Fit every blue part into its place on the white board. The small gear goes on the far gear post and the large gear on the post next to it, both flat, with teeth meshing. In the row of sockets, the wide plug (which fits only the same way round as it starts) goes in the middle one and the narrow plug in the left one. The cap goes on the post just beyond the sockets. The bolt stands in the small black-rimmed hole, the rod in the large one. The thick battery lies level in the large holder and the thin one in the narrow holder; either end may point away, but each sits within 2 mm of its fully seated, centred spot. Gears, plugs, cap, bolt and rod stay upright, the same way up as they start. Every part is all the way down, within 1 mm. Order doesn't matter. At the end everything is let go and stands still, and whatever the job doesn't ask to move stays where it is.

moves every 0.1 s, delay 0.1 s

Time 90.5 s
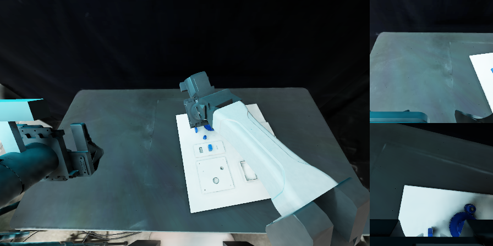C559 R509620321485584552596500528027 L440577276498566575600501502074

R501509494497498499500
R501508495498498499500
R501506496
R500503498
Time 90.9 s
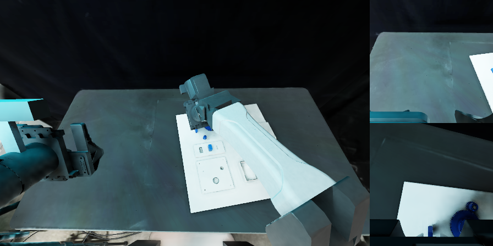C559 R510623319485586549595499530027 L440577276498566575600501502074

R499498501
R499496502
R500496501
R500496501
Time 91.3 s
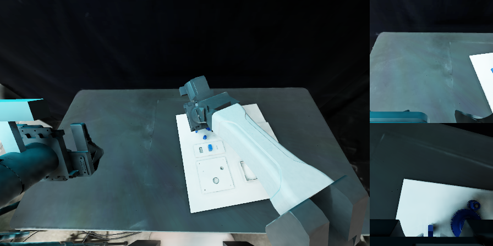C559 R509623319485586549595499531027 L440577276498566575600501502074

R500496501
R500497501
R500497501
R500497501
R500497501
R500497501
R500497501
R500497501
R500497501
R500497501
R500497501
R500497501
R499501501499500500500
R499504501
R498506502499500500500
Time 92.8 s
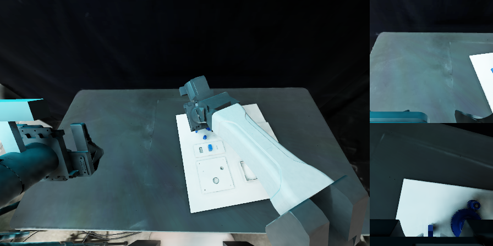C559 R510623319485586548595499531027 L440577276498566575600501502074

R497508503
R497511503
R497514503
R497515502
R498516500
